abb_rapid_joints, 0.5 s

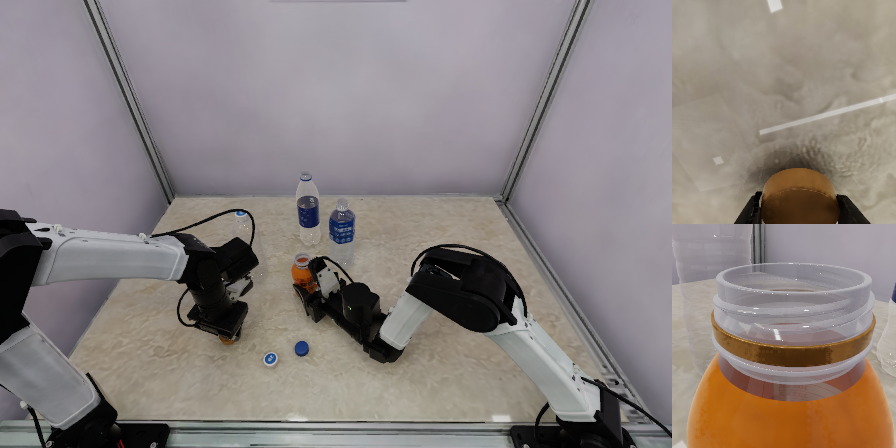R joints 60 142 66 74 16 -2, 336 78 42, 72 69 -5, 69 -72 4, 58. L joints -39 92 51 -48 -1 -21, 206 238 26, 4 0 -100, -31 -95 -2, 39. Camera -173 -1 652, 76 1 -65, 1 -100 -1
T_ROB_R: MoveAbsJ [59.7,141.9,65.8,73.7,15.6,-1.8], vmax, fine, tool0;
T_ROB_R: g_MoveTo 57.6;
T_ROB_L: MoveAbsJ [-38.6,91.5,51.4,-47.9,-1.2,-21.2], vmax, fine, tool0;
T_ROB_L: g_MoveTo 38.7;

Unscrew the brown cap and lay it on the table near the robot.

T_ROB_R: MoveAbsJ [59.3,143.1,66.5,75.3,14.2,-0.5], vmax, fine, tool0;
T_ROB_R: g_MoveTo 47.2;
T_ROB_L: MoveAbsJ [-37.6,92.9,50.3,-46.8,0.1,-20.0], vmax, fine, tool0;
T_ROB_L: g_MoveTo 27.8;
